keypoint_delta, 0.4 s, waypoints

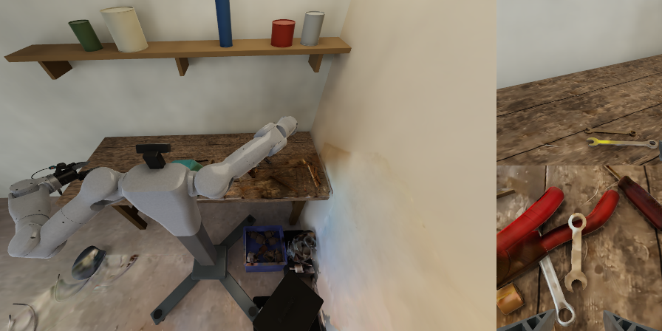R 70 825 822, -56 83 2, 2 -1 100, 24. L -845 726 637, 46 26 85, 88 -3 -47, 83. Camera 942, -1 76 65, 100 2 0

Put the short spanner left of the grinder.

R455593498488491503487491494
